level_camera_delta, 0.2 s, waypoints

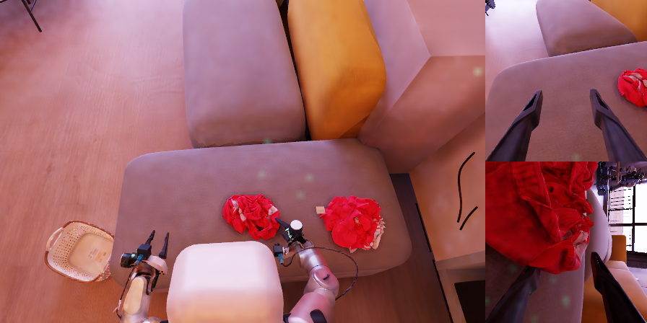R 122 1067 267, -62 34 70, -7 -92 39, 42. L -258 903 191, 15 24 96, 99 0 -15, 42. Camera 1120, 0 90 44, 100 0 0

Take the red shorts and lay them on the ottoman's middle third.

R510501494494500495501 L500500500500500500501
